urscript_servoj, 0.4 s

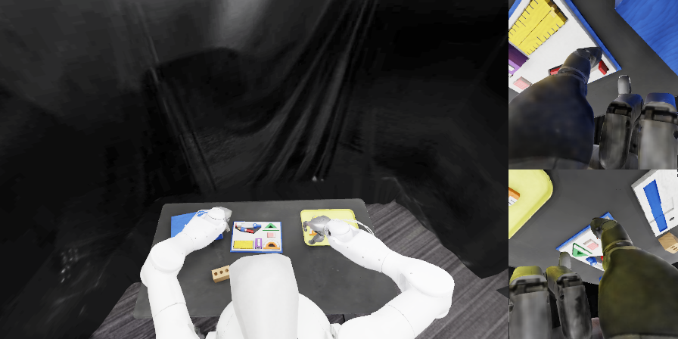R joints 86 -65 -15 98 -94 8 -7, 472 -237 137, 2 16 -99, -100 -9 -3, 46, tips -49 -69 201, -47 -124 200, -22 -77 99, -3 -78 93, 16 -85 82. L joints 95 -25 -38 61 -73 8 -14, 597 161 76, -1 6 -100, 100 3 -1, 36, tips -51 69 198, -50 114 197, -28 75 100, -8 77 94, 9 86 86. Camera -46 25 1231, 66 -2 -75, -7 -100 -3
servoj([1.5003, -1.1356, -0.2626, 1.7136, -1.6466, 0.1461, -0.1258]) # right
rq_move(134) # right
set_thumb([-0.049, -0.069, 0.201]) # right
set_index([-0.047, -0.124, 0.200]) # right
set_middle([-0.022, -0.077, 0.099]) # right
set_ring([-0.003, -0.078, 0.093]) # right
set_little([0.016, -0.085, 0.082]) # right
servoj([1.6545, -0.4387, -0.6636, 1.0726, -1.2705, 0.1345, -0.2445]) # left
rq_move(159) # left
set_thumb([-0.051, 0.069, 0.198]) # left
set_index([-0.050, 0.114, 0.197]) # left
set_middle([-0.028, 0.075, 0.100]) # left
set_ring([-0.008, 0.077, 0.094]) # left
set_little([0.009, 0.086, 0.086]) # left

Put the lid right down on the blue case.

rq_move(126) # right
set_thumb([-0.049, -0.070, 0.201]) # right
set_index([-0.047, -0.123, 0.200]) # right
servoj([1.6756, -0.5195, -0.7606, 0.9058, -1.2745, 0.1407, -0.0584]) # left
rq_move(152) # left
set_thumb([-0.051, 0.070, 0.198]) # left
set_index([-0.050, 0.113, 0.197]) # left
